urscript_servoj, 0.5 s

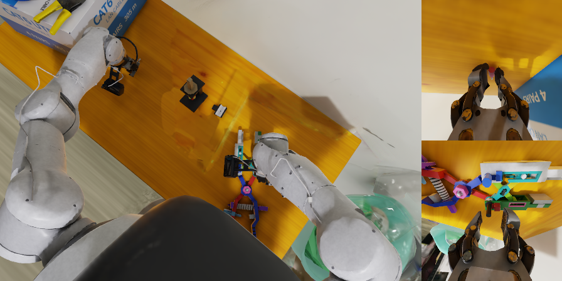R joints 14 -94 -51 -74 -24 -37 30, 400 -16 71, 0 -1 -100, 83 56 0, 44. L joints 50 -41 -56 -38 -151 11 53, 419 606 19, 21 5 -98, -22 98 0, 13. Camera 182 20 1039, 19 16 -97, 63 -78 0
servoj([0.2389, -1.6397, -0.8904, -1.2830, -0.4203, -0.6517, 0.5183]) # right
rq_move(162) # right
servoj([0.8811, -0.7217, -0.9745, -0.6660, -2.6401, 0.1986, 0.9231]) # left
rq_move(228) # left

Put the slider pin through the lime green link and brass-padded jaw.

servoj([0.2788, -1.6288, -0.8758, -1.3163, -0.3981, -0.6578, 0.5294]) # right
rq_move(159) # right
servoj([0.8870, -0.7195, -0.9716, -0.6780, -2.6386, 0.1850, 0.9197]) # left
rq_move(253) # left
